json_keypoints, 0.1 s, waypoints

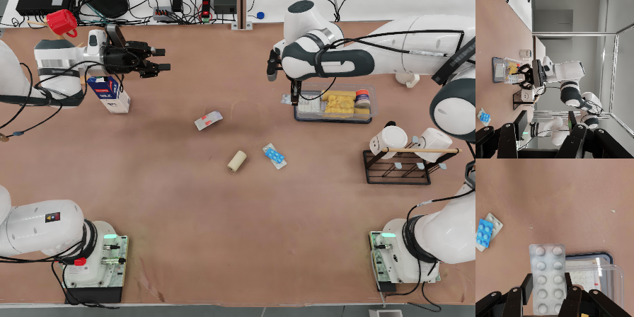R 500 -183 130, -16 -11 -98, 97 -18 -14, 47. L 503 248 343, 2 -100 0, 0 0 100, 61. Camera -85 18 1038, 36 1 -93, 0 -100 -2
{"right": {"points": [519.8, -170.1, 247.8, 467.7, -177.5, 134.9, 533.1, -189.4, 125.5]}, "left": {"points": [500.8, 368.0, 342.7, 502.9, 248.0, 383.1, 502.7, 247.9, 302.5]}}

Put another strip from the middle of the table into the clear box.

{"right": {"points": [528.4, -212.7, 262.7, 495.0, -218.2, 146.8, 521.1, -222.7, 142.6]}, "left": {"points": [501.3, 368.4, 342.4, 503.3, 248.5, 382.7, 502.8, 248.3, 302.6]}}
